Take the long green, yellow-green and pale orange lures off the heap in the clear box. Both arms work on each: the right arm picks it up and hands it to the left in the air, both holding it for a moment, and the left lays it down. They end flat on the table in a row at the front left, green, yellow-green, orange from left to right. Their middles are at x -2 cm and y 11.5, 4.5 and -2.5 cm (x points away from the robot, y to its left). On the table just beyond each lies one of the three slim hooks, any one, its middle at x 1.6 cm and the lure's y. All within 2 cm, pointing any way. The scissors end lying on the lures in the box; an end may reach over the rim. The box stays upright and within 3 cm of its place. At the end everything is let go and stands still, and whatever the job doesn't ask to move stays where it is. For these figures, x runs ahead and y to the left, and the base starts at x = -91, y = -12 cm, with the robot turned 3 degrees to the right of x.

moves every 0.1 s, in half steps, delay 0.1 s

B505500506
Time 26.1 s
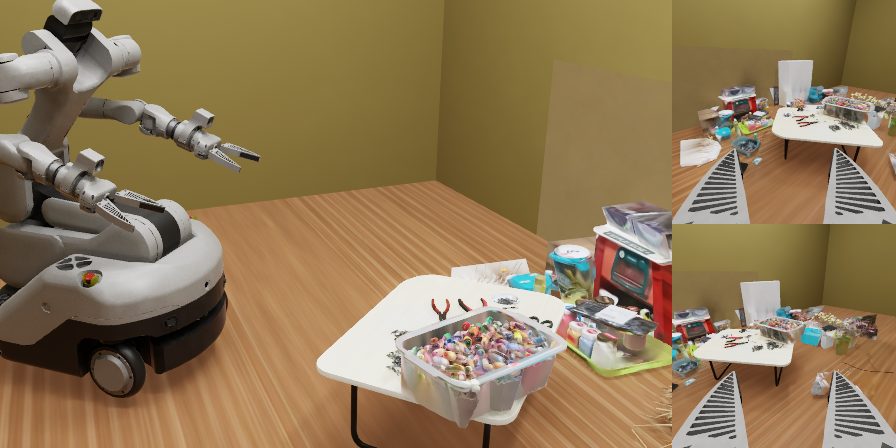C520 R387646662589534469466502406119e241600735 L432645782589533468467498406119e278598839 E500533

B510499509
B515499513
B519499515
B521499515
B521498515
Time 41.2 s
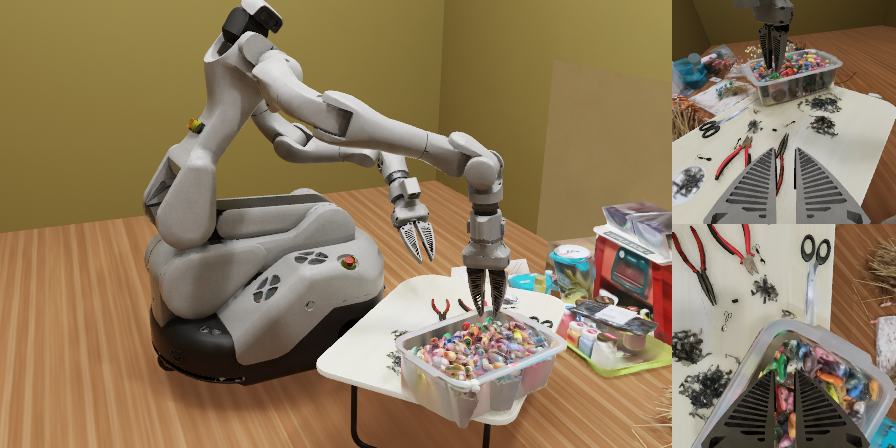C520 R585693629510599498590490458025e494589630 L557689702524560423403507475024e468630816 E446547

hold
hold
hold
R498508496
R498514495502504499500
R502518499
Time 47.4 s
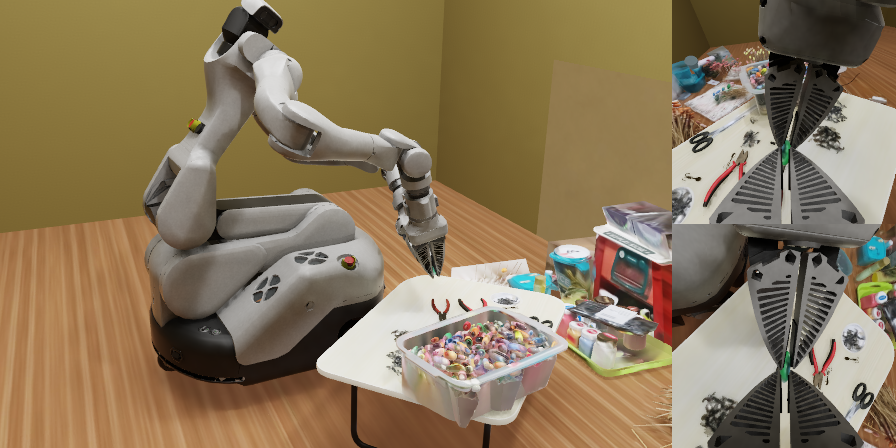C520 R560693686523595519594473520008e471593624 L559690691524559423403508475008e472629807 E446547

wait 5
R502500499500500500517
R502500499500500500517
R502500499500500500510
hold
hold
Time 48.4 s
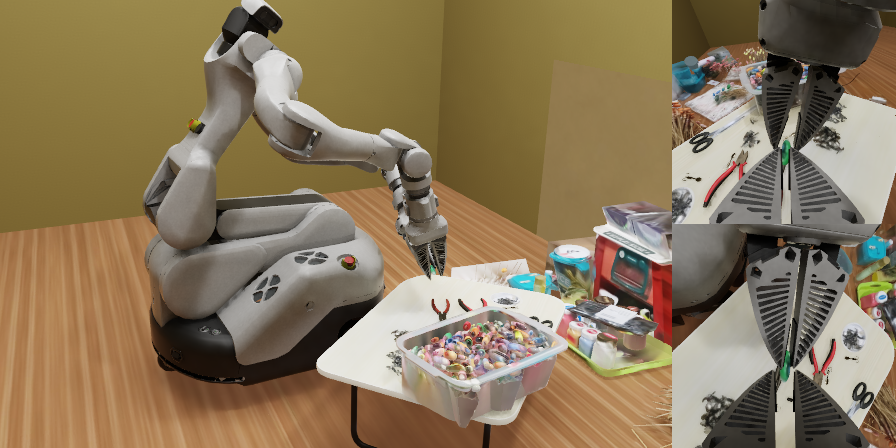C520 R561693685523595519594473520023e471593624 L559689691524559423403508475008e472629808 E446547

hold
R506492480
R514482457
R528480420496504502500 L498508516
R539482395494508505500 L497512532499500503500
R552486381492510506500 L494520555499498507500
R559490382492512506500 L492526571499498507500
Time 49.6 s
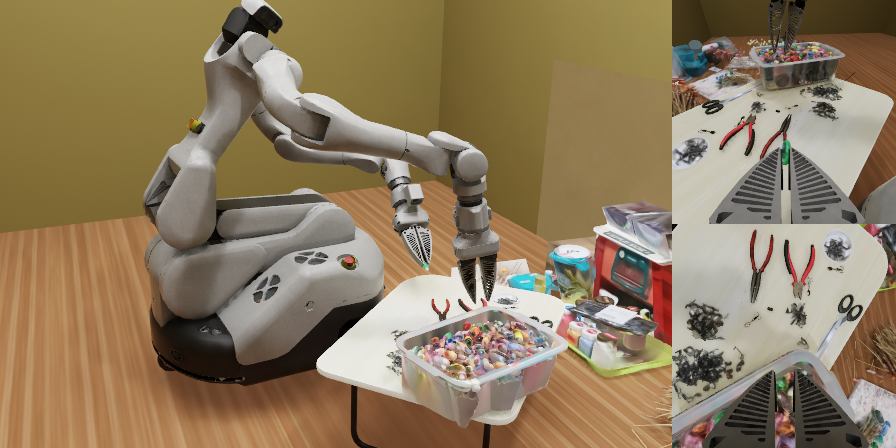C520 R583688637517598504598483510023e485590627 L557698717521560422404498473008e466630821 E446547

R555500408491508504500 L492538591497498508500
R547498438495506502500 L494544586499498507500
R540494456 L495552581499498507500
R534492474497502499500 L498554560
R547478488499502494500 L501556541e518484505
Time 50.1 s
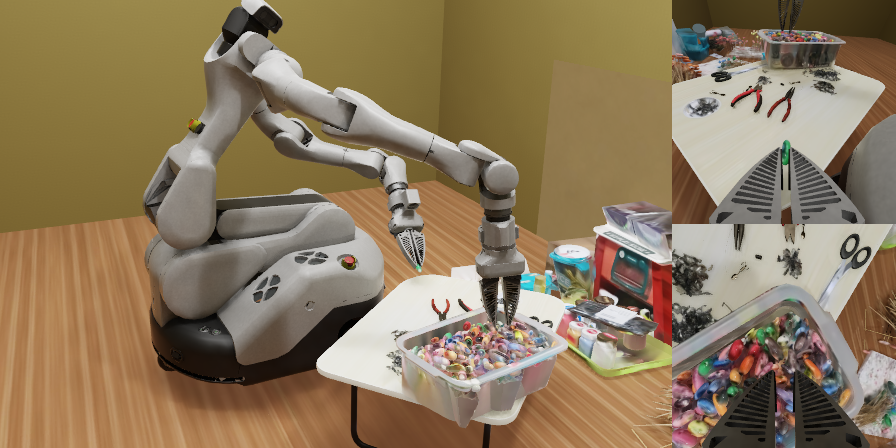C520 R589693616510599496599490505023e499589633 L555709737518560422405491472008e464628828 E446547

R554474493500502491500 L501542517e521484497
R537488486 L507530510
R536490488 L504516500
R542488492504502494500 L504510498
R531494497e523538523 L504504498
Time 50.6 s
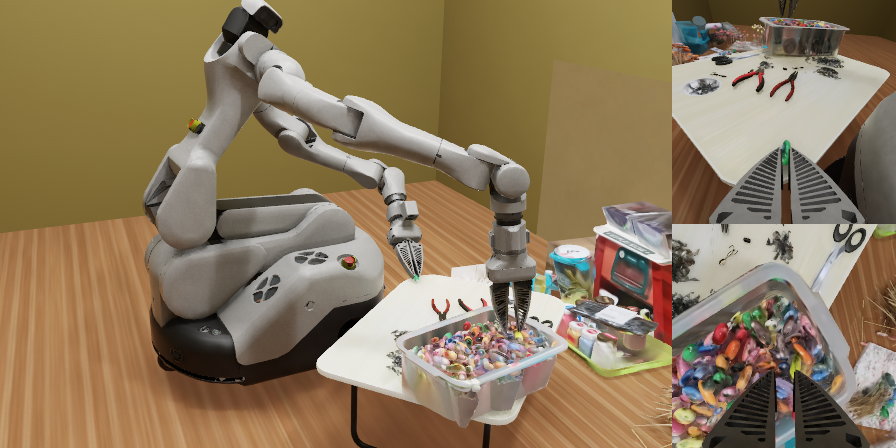C520 R593693610510599494599490504023e505593636 L555718742517560422405490471008e468626827 E446547

R535492515506500493500e514532518 L504500498
R513504514
R502502505
hold
hold
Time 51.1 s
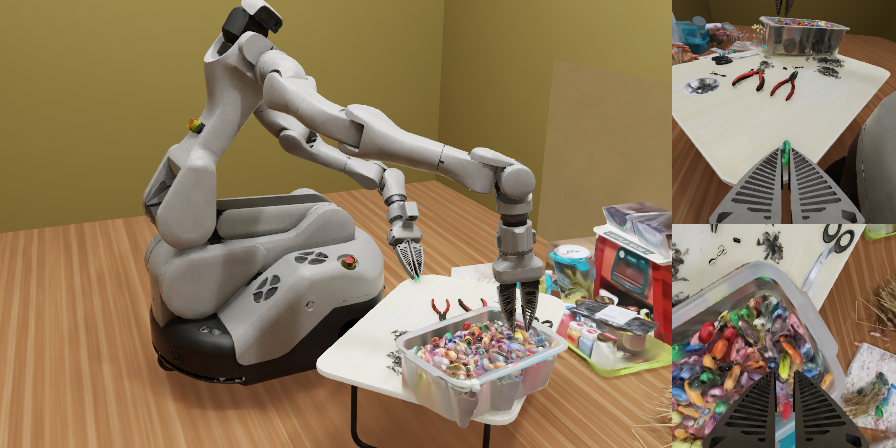C520 R598693611512599496599488503023e508598639 L555719741517560422405490472008e469626827 E446547

R499508498500508500500 L502500499500500500514
R498516496502516499500 L502500499500500500514
R500520496502518499500 L501498497500500500509
R503522497504516498500
R505518498502510499500 L499492503
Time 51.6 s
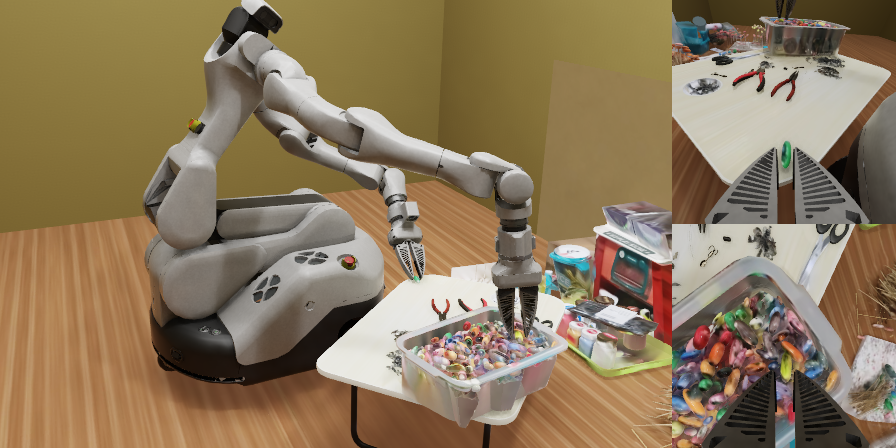C520 R597696609512599495599488494023e508600640 L555719741518560422405491472020e469626827 E446547

R506514499 L498484505502500499500
R506506504 L495462494501500497500
R503504503 L493446484501500497500
L494434443502502495500
R502502499 L496428408503502492500e494508492
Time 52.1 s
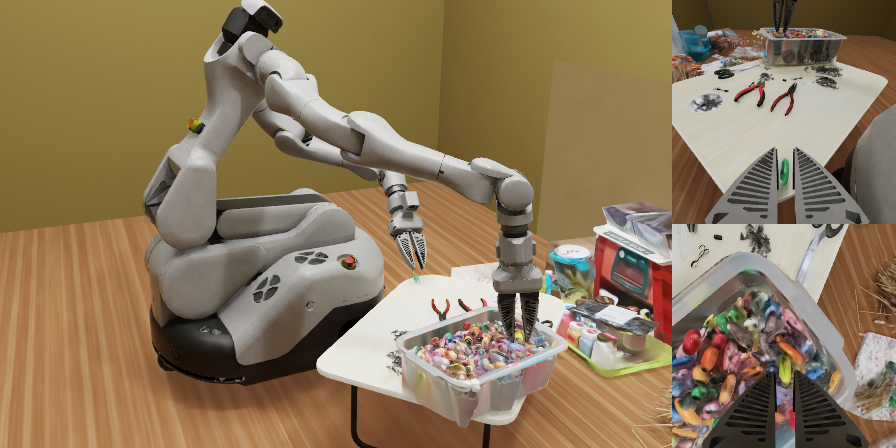C520 R598698610512599496599488491023e509602641 L556706736519559422404495472020e465627829 E446547

R499502498499500498484 L495430382503502492500e507508473
R500502500499500498484 L500434377503502492500
Re501510506 L502442387503502492500
Re504512509 L503446398501502493500
R498504505 L503462429
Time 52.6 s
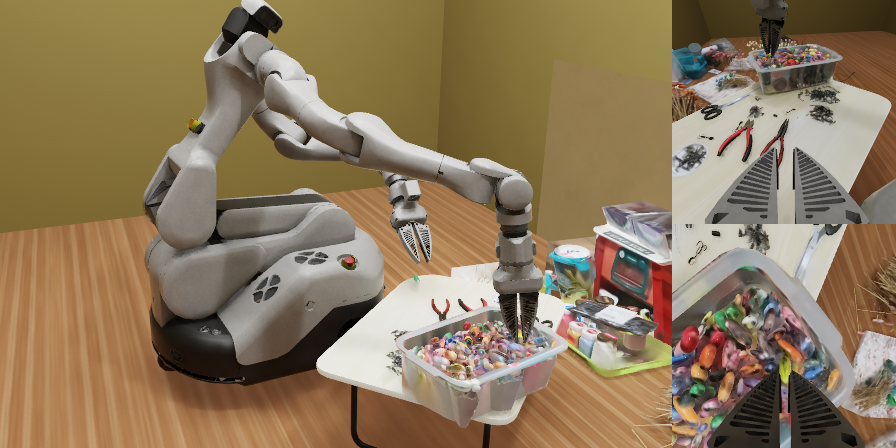C520 R598699609513599495599487491010e509603641 L556692710522560423404501474020e467629822 E446547

L503472453500502496500
L504488479
L504496494
L503500503
L502502505
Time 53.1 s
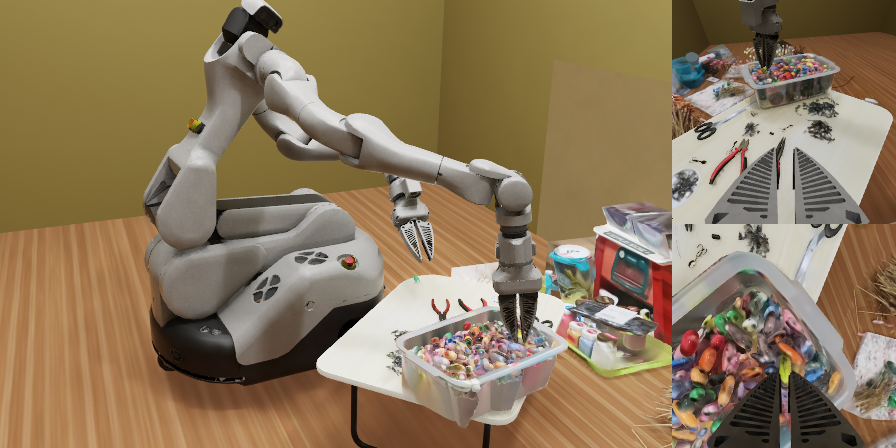C520 R598699610513599495599487491010e509604642 L556687701522559422403503475020e470628817 E446547

L502502504
L502504504
hold
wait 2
R500484500
R501468502
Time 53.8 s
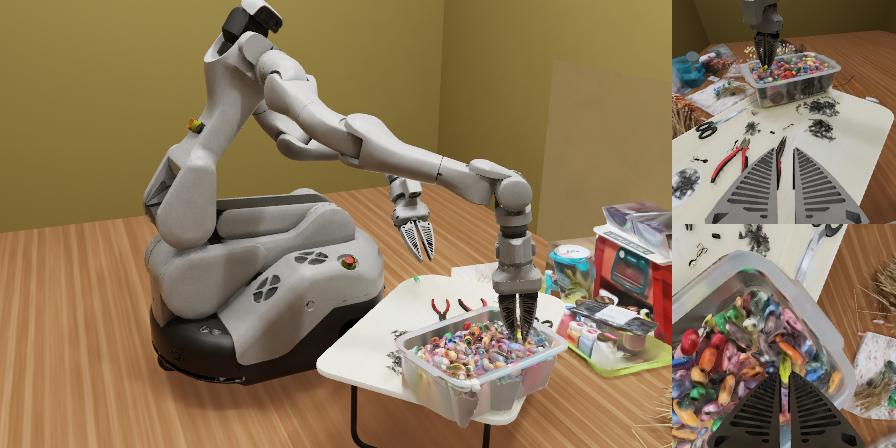C520 R598698609513599495599487491010e508603641 L556687701523559423403504475020e470628817 E446547

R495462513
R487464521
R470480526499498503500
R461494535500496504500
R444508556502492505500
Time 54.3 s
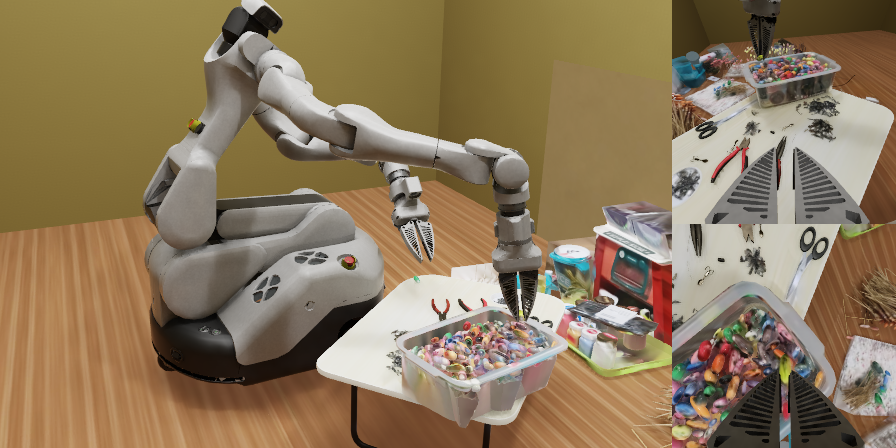C520 R598687615516599496598484491010e502598636 L556688701523559423403504475020e470628817 E446547

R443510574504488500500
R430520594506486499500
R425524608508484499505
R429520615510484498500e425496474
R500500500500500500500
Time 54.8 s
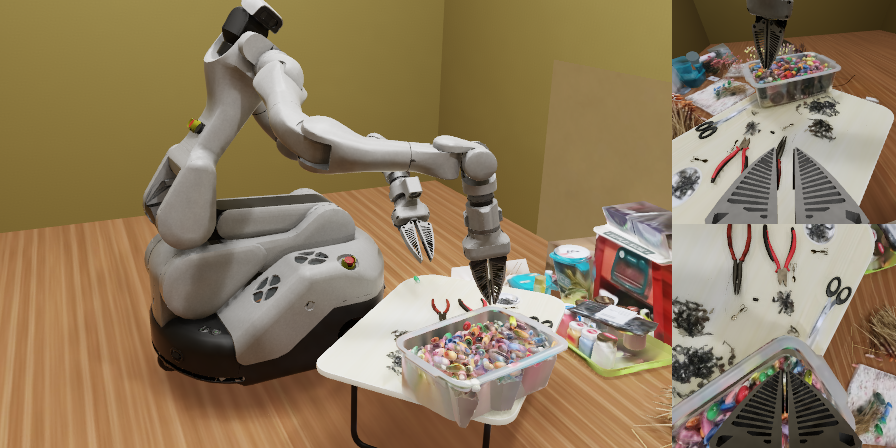C520 R586688638518598503598481502004e487602631 L556688701523559423403504475020e470628817 E446547

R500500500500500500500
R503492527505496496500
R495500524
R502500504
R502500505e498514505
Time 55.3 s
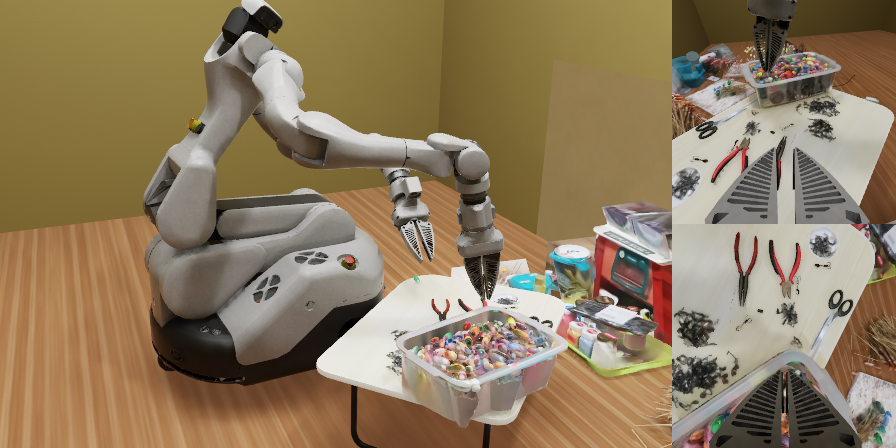C520 R585688640519598505598481503004e484600629 L556688701523559423403504475020e470628817 E446547

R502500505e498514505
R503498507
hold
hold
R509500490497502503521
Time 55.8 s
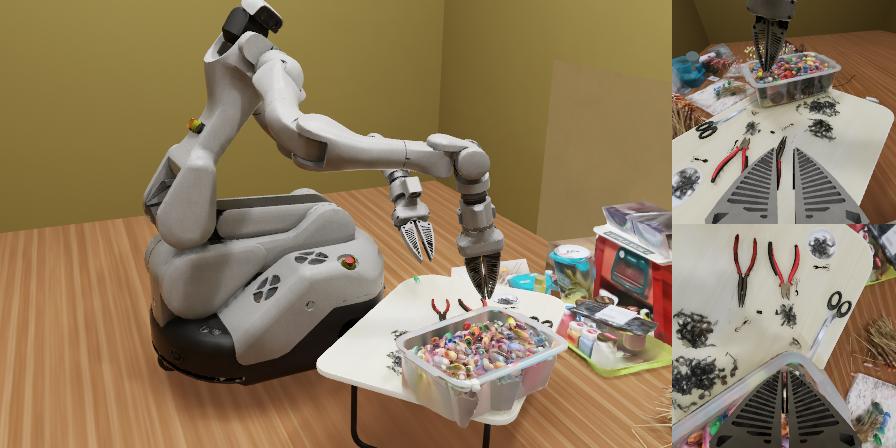C520 R585687641519598505598481503004e485601630 L556688701523559423403504475020e470628817 E446547

R518502477496502506521
R537498464495502509511
R544496456494504511500e577448516
R549490458494504507500e574446518
R546490460494502505500
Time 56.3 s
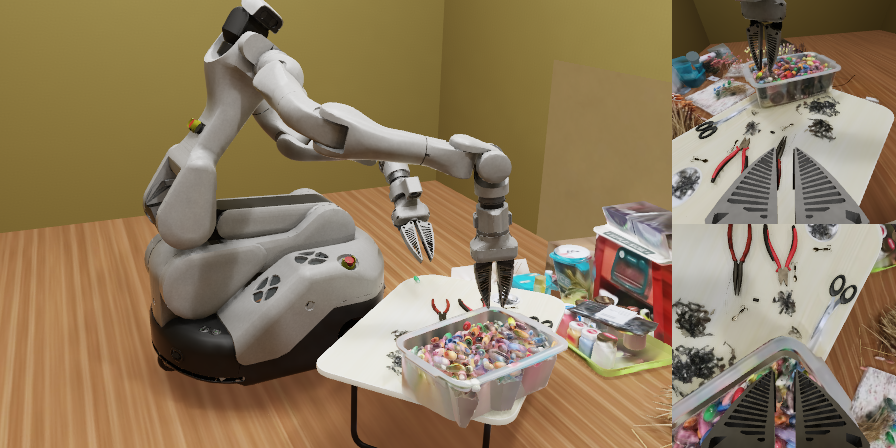C520 R590690634510599502599490501025e496596632 L556688701523559423403504475020e470628817 E446547

R538492472
R551478482498500495500
R543490494501500493500
R542492497503500492500
R527502497e513532514
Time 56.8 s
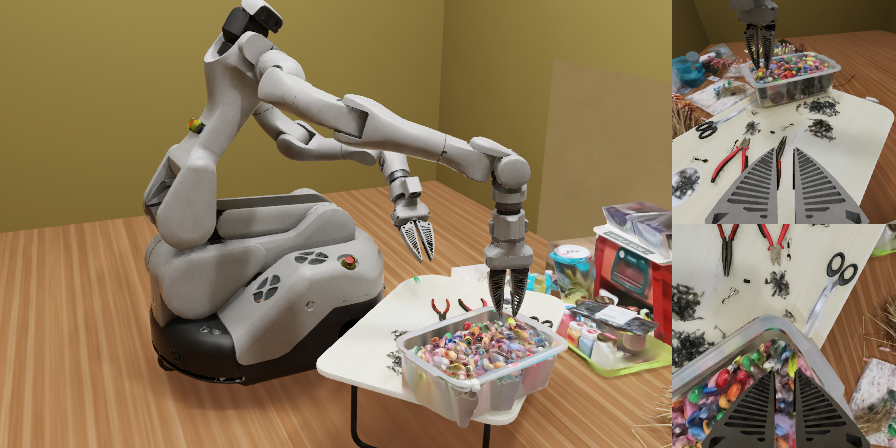C520 R595693626507600498600493501025e505593636 L556688701523559423403504475020e470628817 E446547

R524502505e509536516
R510506513
R505502506
hold
hold
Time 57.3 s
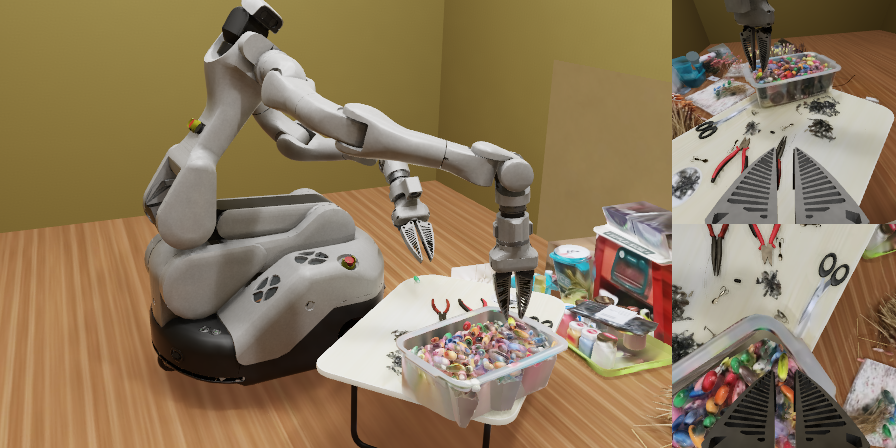C520 R598693627510600500600490500025e506597638 L556688701523559423403504475020e470628817 E446547

hold
hold
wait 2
R499506498500506500500
R499510498501510502500
R499516498501514502500
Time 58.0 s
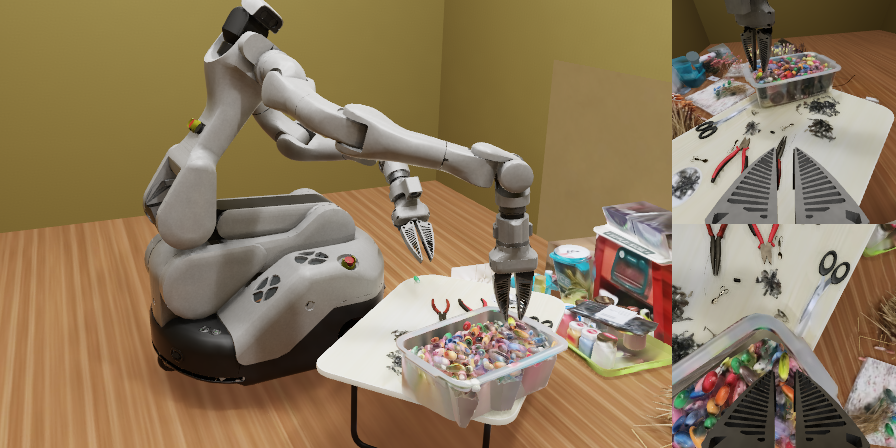C520 R597694627509600499600491498025e507598638 L556688701523559423403504475020e470628817 E446547

R507516501501514497500
R504516500501508497500
R502514499
R502510499
R505504502e503514507
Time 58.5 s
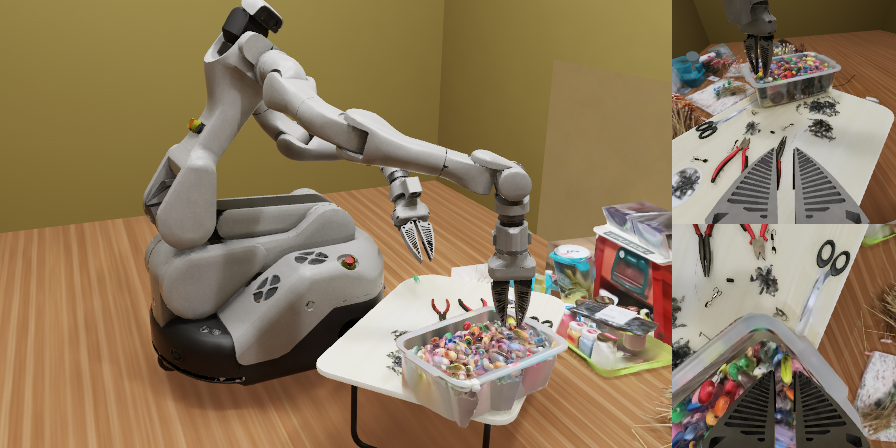C520 R597698626508600499599492491025e507601639 L556688701523559423403504475020e470628817 E446547

R504502500e503512507
R504500505
R503498503500500500482
R503500503500500500482
hold
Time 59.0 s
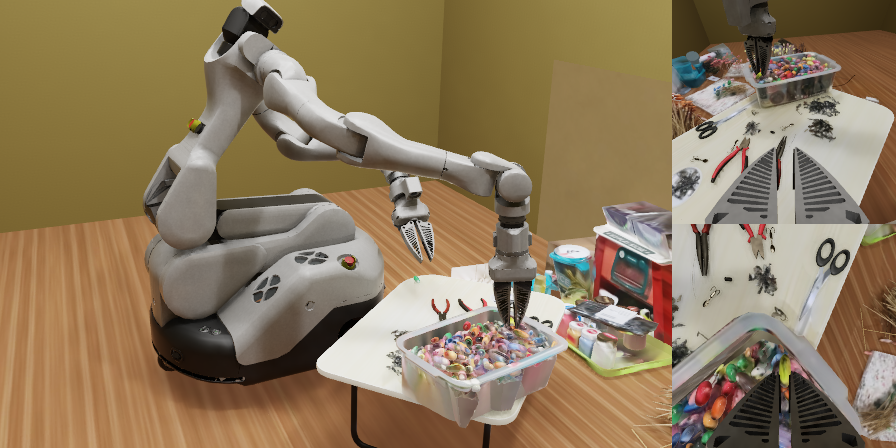C520 R598699626509600499599491492011e507603640 L556688701523559423403504475020e470628817 E446547

hold
hold
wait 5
R498482501
R498466501
R490460513
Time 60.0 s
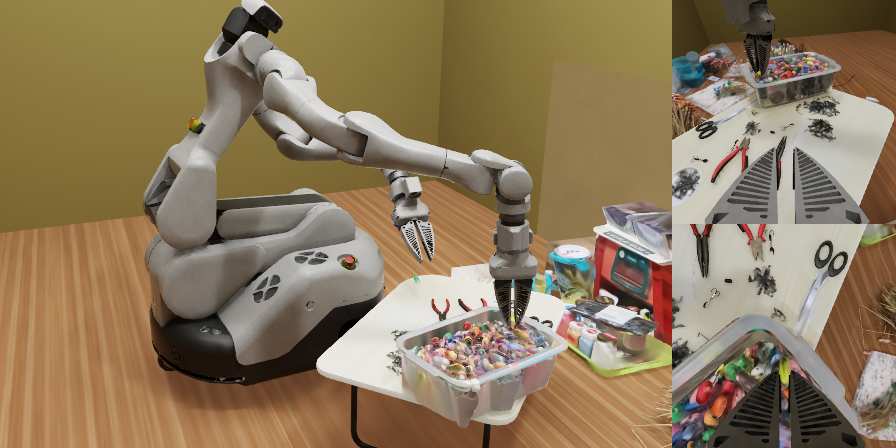C520 R598696627509600499599491491011e507602640 L556688701523559423403504475020e470628817 E446547

R481462522
R466480526501496502500
R456494535503494501500
R437512554503490501500
R426518575504486498500
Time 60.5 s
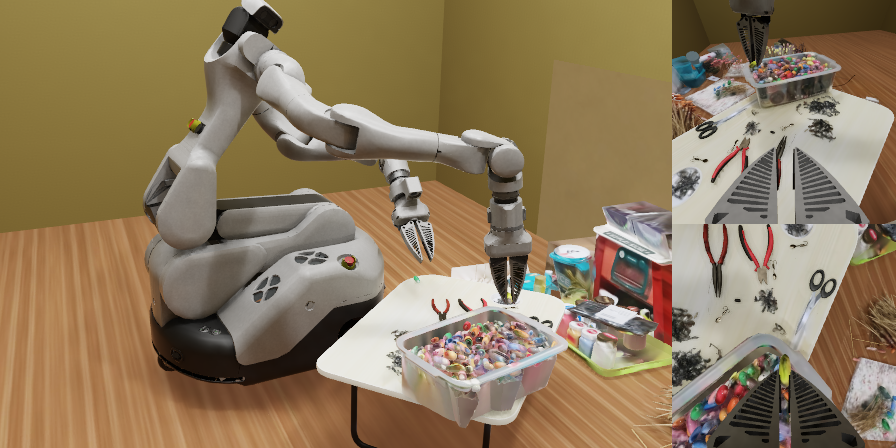C520 R596686635513599501599487494011e500598635 L556688701523559423403504475020e470628817 E446547

R418522591507484497500
R418520600508484494500e417506471
R421518603508484494500e422490471 L501500497
R413522600506482495500 L502500495
R421514603509482491500 L502502490501500497500
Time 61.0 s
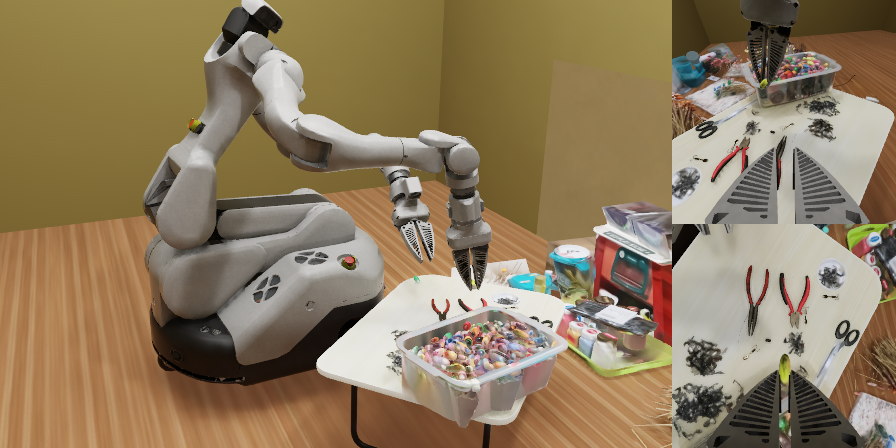C520 R578689660518598509598481508011e481601629 L556688701523560423403504474020e470628817 E446547

R429510602509484491500e443484484 L504502485502500495500
R440508590508486492500e458474484 L504500485
R436514579505486496500 L502500486500502496500
R455514557504492498500 L503500488
R472514535 L502498490
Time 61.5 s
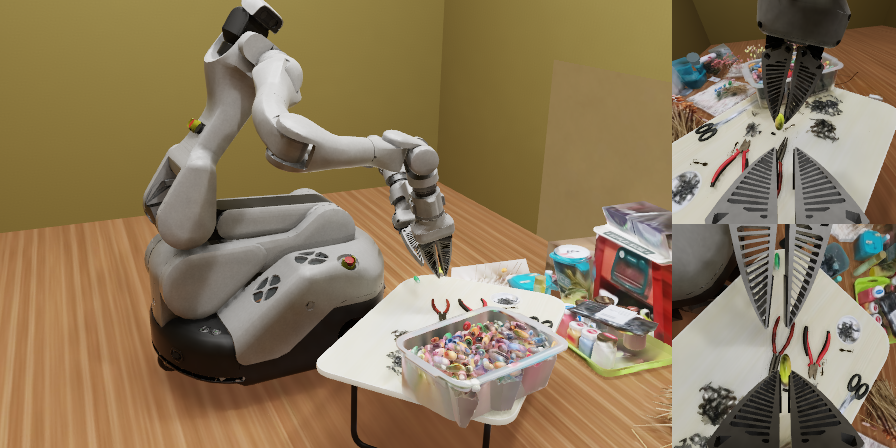C520 R563692683523596519594474520010e470600626 L557689698524560424403506475020e471628815 E446547

R489506516 L502496495
R496500506e500488496 L501496497
Re500488496 L502496499
L502496499
L501498497
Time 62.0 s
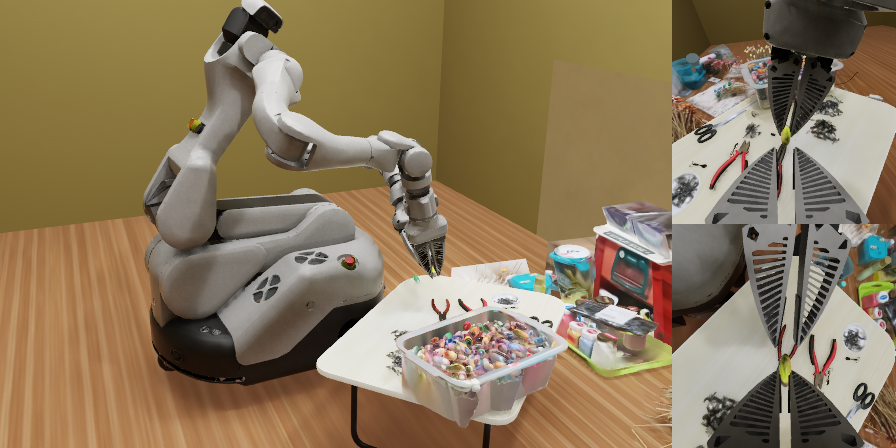C520 R560693686522596519594474520010e469599626 L557689698524560424403507475020e471628815 E446547

hold
hold
hold
hold
L503500492
L503502483
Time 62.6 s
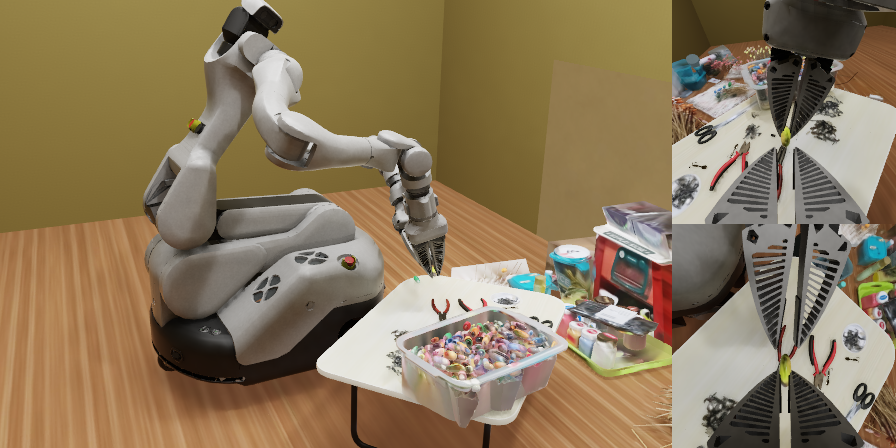C520 R560693686523596519594474520010e469599626 L557689697524560423403507475020e471628814 E446547

L505500476
L506500473
L505500476
L504500481
L504498489
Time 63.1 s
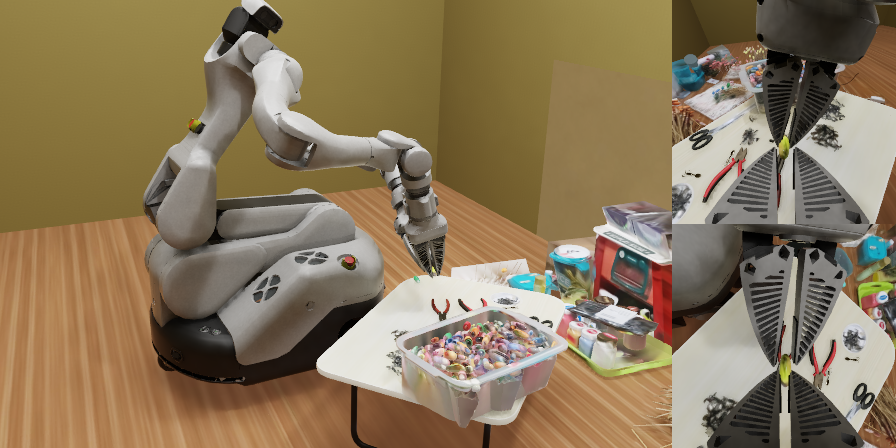C520 R560693686523596519594474520010e469599626 L558690692524560423403507475020e473628810 E446547

L504498494
L503498497500500500486
L502498499500500500486
hold
hold
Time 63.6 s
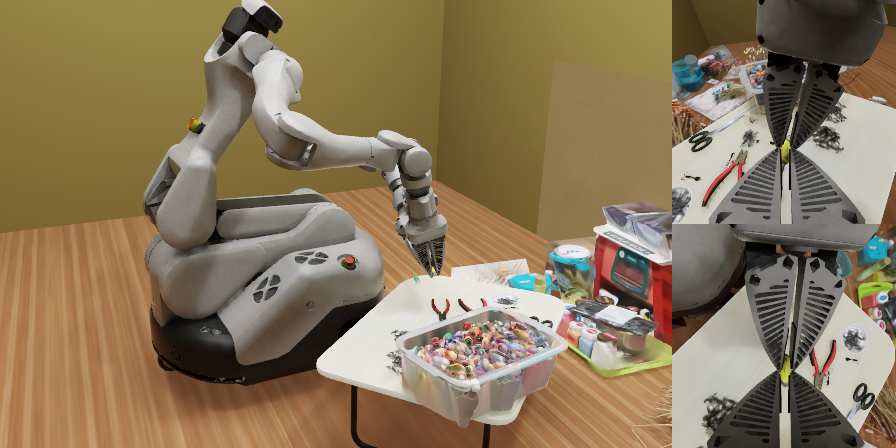C520 R560693686522596519594474520010e469599626 L559690691524560424403507475010e473627809 E446547

hold
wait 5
R500500500500500500515
R500500500500500500515
R499500498500500500510
hold
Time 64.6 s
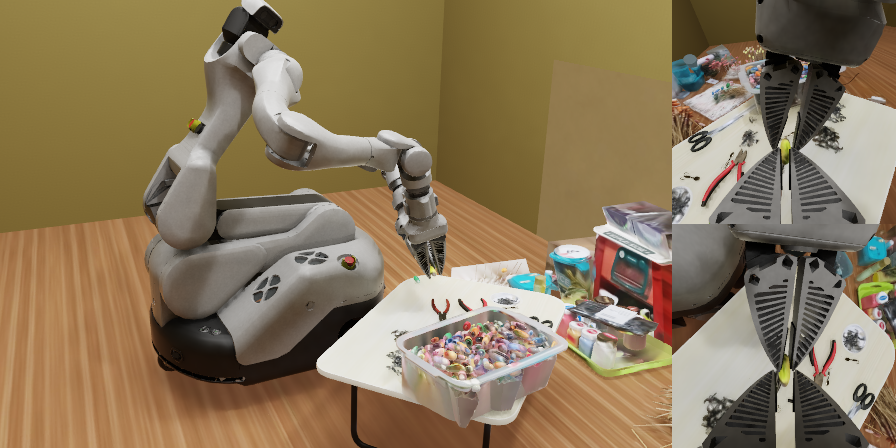C520 R560693686523596519594474520023e469599626 L558690691524560424403507475010e474627809 E446547

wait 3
R505494478
R511486456
R513484422499510503500 L497508517499500503500
R517486396498518505500 L491516535500502504500
R519490384497526508500e500476491 L484532562501504508500
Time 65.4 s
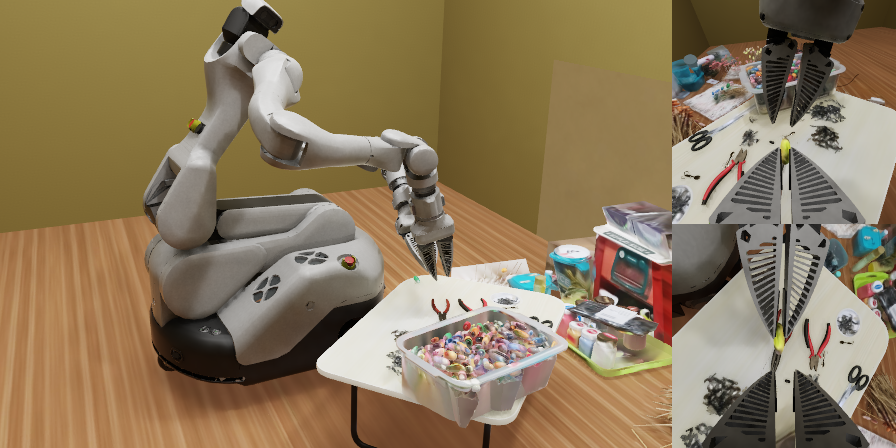C520 R564690674523596517595474516023e467598625 L558690692523560423403506475010e473627811 E446547

R521492379496532511500e516470491 L482540578502506510500
R517500372492534512500 L482548591503506512500
R520500373494536511500 L481552596504506514500
R523500376496536511500 L482560593504504514500
R529498378496536511500e548474500 L483566591503504512500
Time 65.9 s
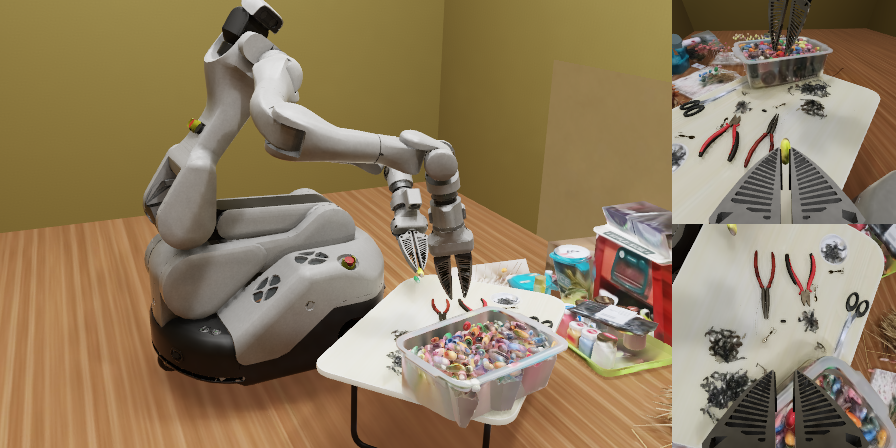C520 R569688642518598507598483489023e471594624 L553700712513562423402496481010e472626819 E446547

R531500379496536511500e558470503 L486568567503504507500
R524508371492534512500 L493566547502502505500
R518512393493528510500 L493552523
R522512418496522506500 L497540508
R518516452499512503500 L498524501
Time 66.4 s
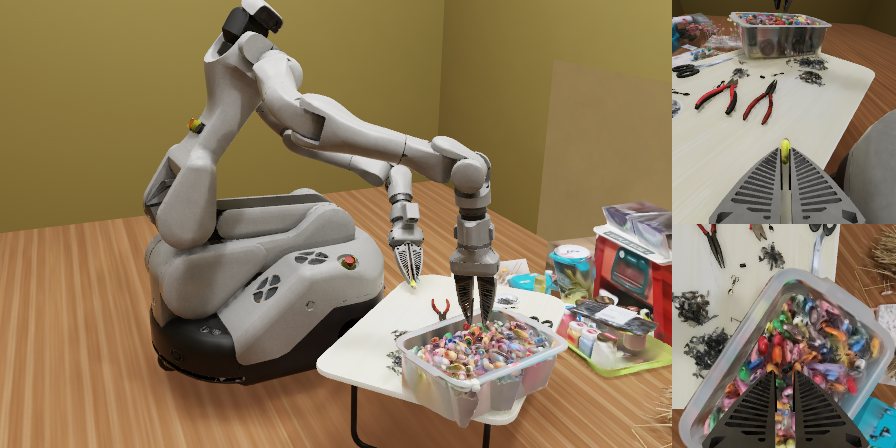C520 R575690611509600498591490460023e484590626 L551716724508564423402491482010e474624821 E446547

R519516474 L499514498
R510510493 L500508500
R507500501 L498506501
R505500506 L498504501
R505500506
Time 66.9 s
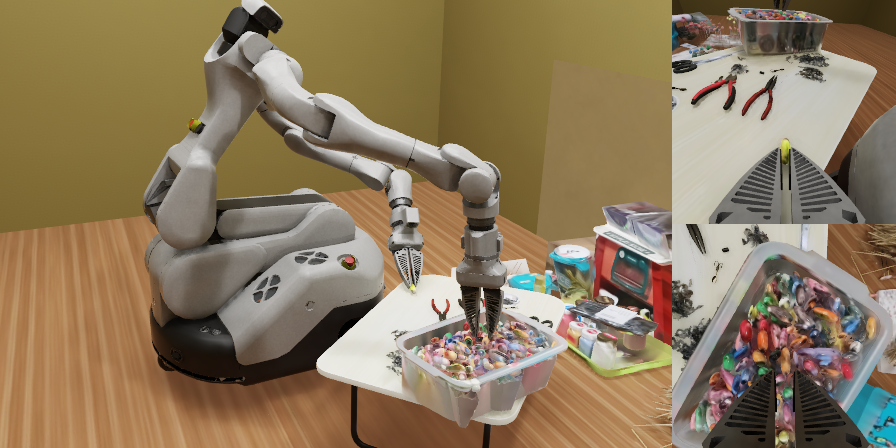C520 R577693605509600497590491457023e489590628 L551718724508564423402491482010e475623819 E446547

R502500505 L498504501
hold
hold
hold
hold
R503508501500498500500 L498502501502500499513
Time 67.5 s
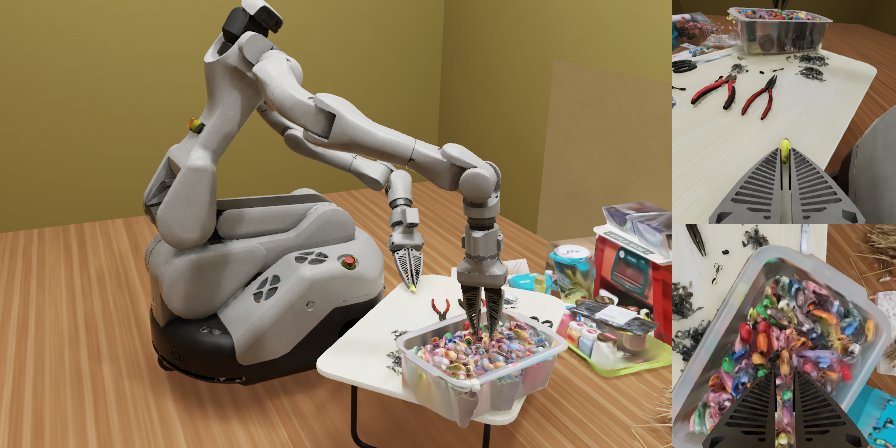C520 R578693606509600497590491457023e489590628 L551718724508564423402491482010e475623819 E446547

R503516503500496500500 L498502501500500500513
R507516501 L499504503500500500509
R507518501500496500500
R507514501 L500490500
R509508500 L499484503
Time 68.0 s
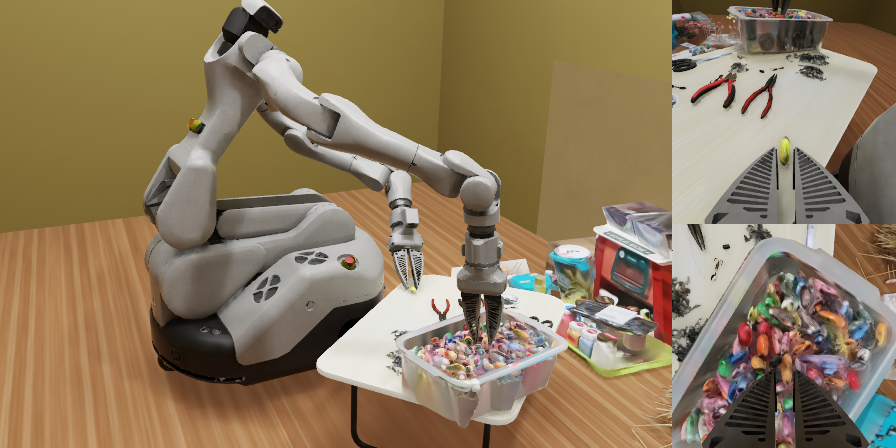C520 R578697606508600497591491460023e491591629 L551718724508564423402491483021e475623819 E446547

R506506499 L498476505501498497500
R504502498e498514501 L499464503500496496500
R502500499e496516502 L504444481499496492500
R503500501 L509430461500494489500
R502500499500502500483 L513426440499494487500
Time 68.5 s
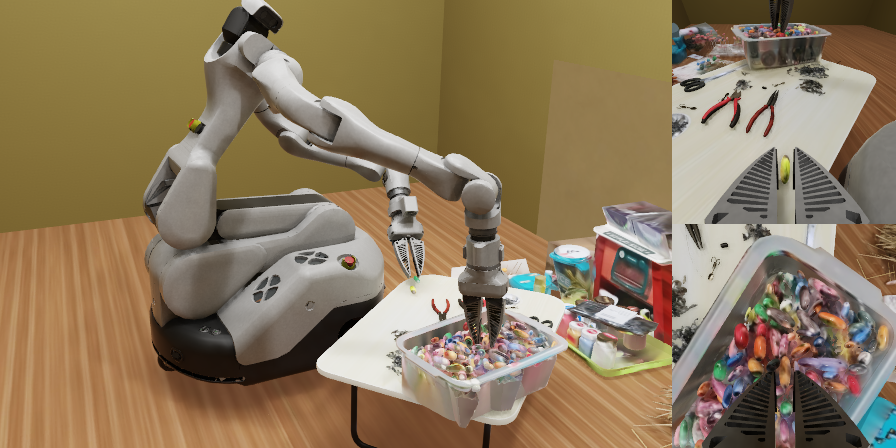C520 R579699606509600498591491460023e492592630 L552707721513562423402496481021e470626823 E446547

R499500498500500500483 L514430428499494487500
R498498496 L513438426500494489500
R498498495 L510444430499496492500
R498496496 L508460448498496495500
R498498496 L506474464498498495500
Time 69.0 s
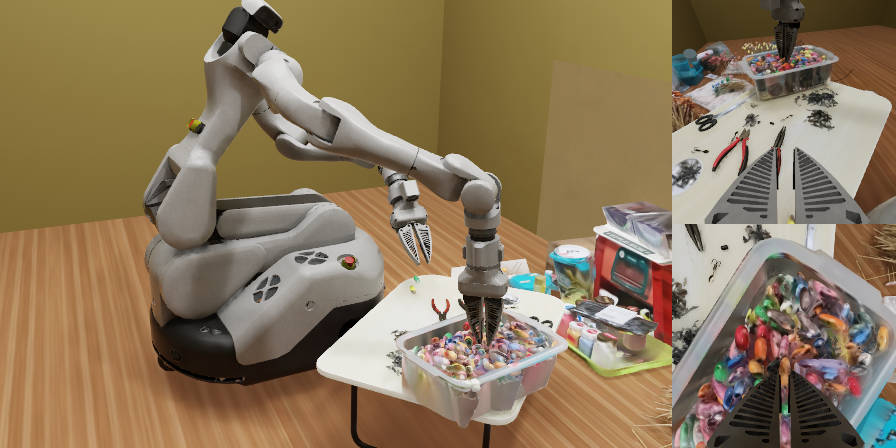C520 R579699607509600498591491460010e491593630 L555690705522560423403505476021e469629820 E446547

R498498495e496512502 L502490484
R498498495e496512502 L500498496
hold
R497500497
R497500497
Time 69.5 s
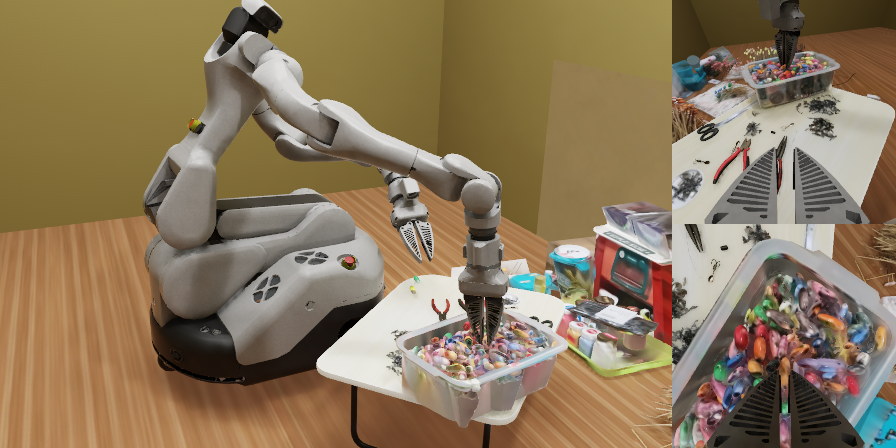C520 R579698607509600498591491460010e491594630 L556688701524559423403507476021e469629818 E446547

hold
hold
hold
hold
hold
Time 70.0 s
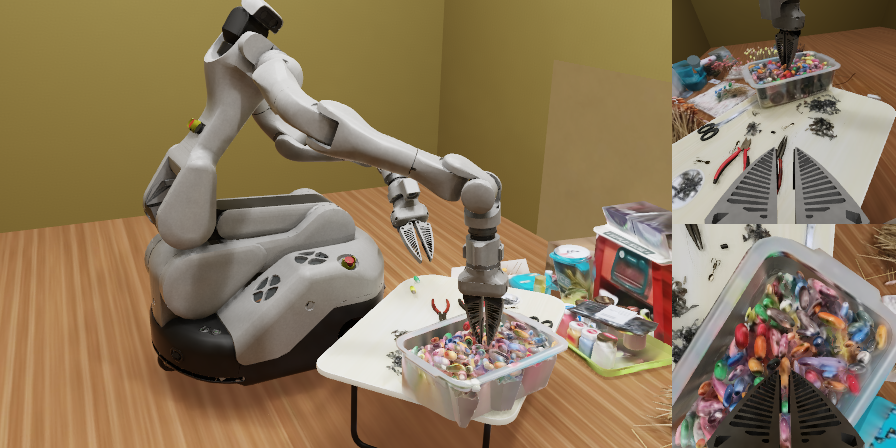C520 R579698606509600498591491460010e491594630 L556688701524559423403507475021e469629818 E446547

R498484501
R498468501
R491460524
R482458548500496500500
R470476581503484497500
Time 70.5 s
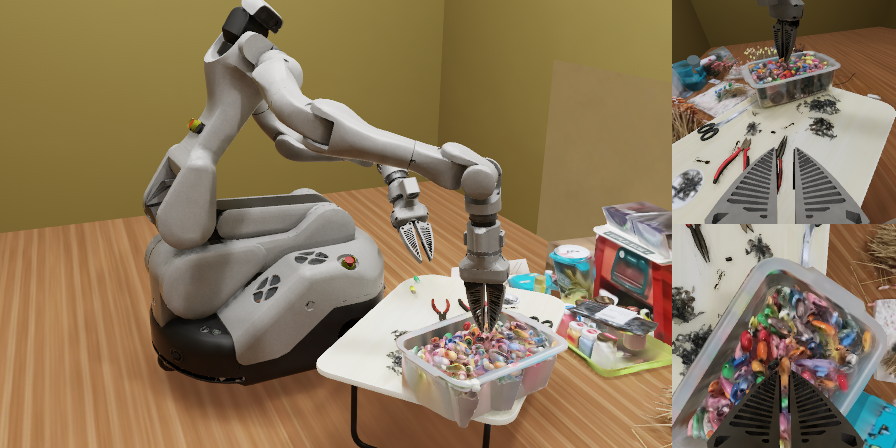C520 R579690610510599498592490461010e488593628 L556688701524559423403507475021e469629818 E446547

R464494601504476494500
R462506611504472494500e441486480
R467508613505470491500e451478484
R459516615505470496500
R463512617506470493500
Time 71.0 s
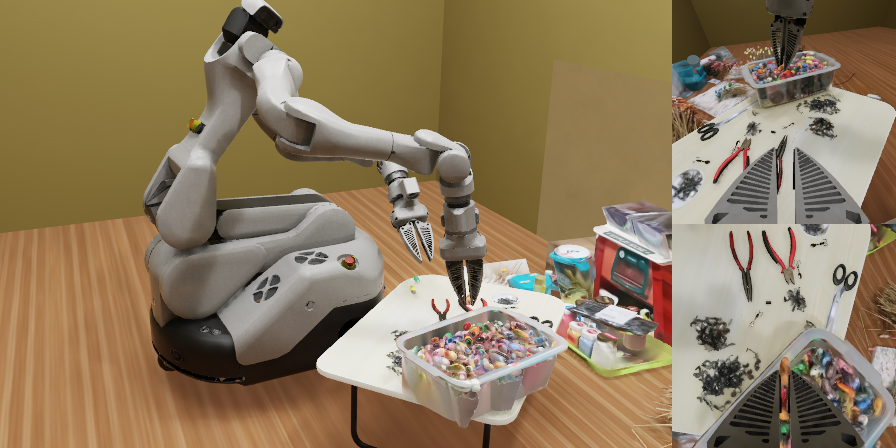C520 R572689640517598505598484485010e475592624 L556688701524559423403507475021e469629818 E446547

R470510619505470491500 L501502497
R465512618506470493500 L501502493
R469510617506470493500 L503500488
R469510617505470491500e497488497 L504498485
R472510609505472491500e503488497 L505498487
